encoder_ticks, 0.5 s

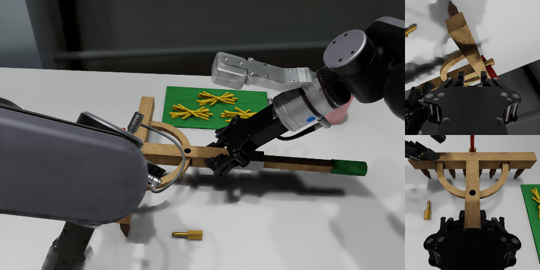R joints 68 21 -79 -48 35 11 58, 550 -23 71, 6 70 -72, 100 -9 -1, 24. L joints -100 29 126 -108 60 -11 -55, 500 92 110, 67 -5 -74, 37 89 27, 25. Camera 89 35 577, 71 -6 -71, -3 -100 5
2821,2288,1145,1505,2445,2174,2705,24,916,2380,3486,824,2729,1920,1423,25

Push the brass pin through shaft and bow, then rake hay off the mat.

2823,2289,1148,1503,2447,2174,2706,0,863,2276,3483,910,2671,1675,1512,26
